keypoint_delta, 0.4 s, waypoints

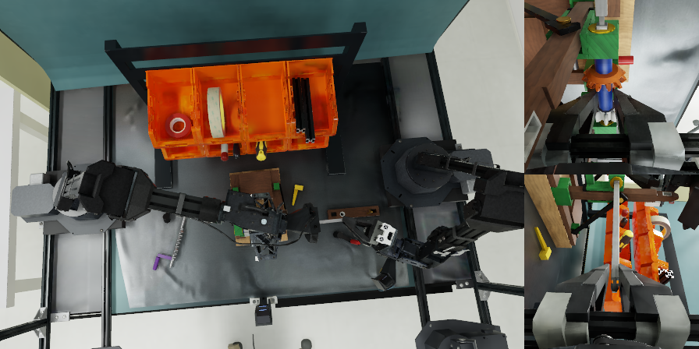R 213 901 81, -92 -2 40, 1 -100 -2, 7. L -15 897 66, -15 99 2, 11 3 -99, 14. Camera 1043, 0 98 22, 100 0 0

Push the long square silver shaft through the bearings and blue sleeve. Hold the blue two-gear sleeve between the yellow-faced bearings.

R497499504500492500500507501 L500500500498499514501500486
